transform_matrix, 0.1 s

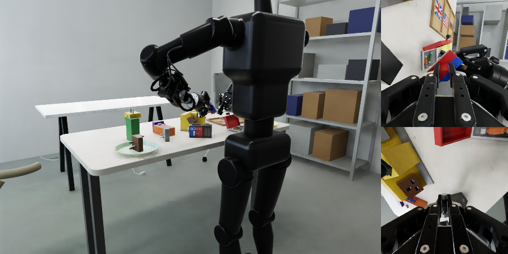R 312 -71 117, 31 43 -85, -90 -15 -40, 12. L 292 18 152, 27 -90 -34, 10 -33 94, 19. Camera -728 878 369, 79 -57 -23, -59 -81 0
right matrix: 0.303 -0.902 0.307 0.312 -0.889 -0.151 0.433 -0.071 -0.344 -0.404 -0.848 0.117; gripper: 0.012
left matrix: 0.959 0.096 0.266 0.292 0.283 -0.327 -0.901 0.018 0.001 0.940 -0.341 0.152; gripper: 0.019

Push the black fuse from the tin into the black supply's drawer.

right matrix: 0.305 -0.902 0.306 0.308 -0.885 -0.150 0.440 -0.061 -0.351 -0.405 -0.845 0.121; gripper: 0.000
left matrix: 0.959 0.096 0.266 0.292 0.283 -0.328 -0.901 0.018 0.001 0.940 -0.342 0.151; gripper: 0.000
